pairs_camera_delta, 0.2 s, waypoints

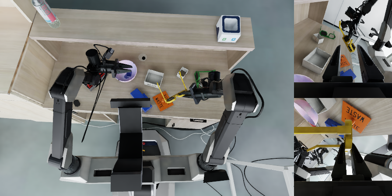R 204 -19 912, -71 6 70, 43 82 37, 10. L -94 -152 847, 100 5 -6, -8 69 -72, 30. Camera 1002, -1 -30 -95

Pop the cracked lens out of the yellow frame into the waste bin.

R: position x=-25 y=-16 z=-14 rotation rx=+12.5 ry=-3.9 rz=-5.2 grip=-10 | L: position x=+18 y=+2 z=-4 rotation rx=+1.3 ry=+3.9 rz=+1.4 grip=+1
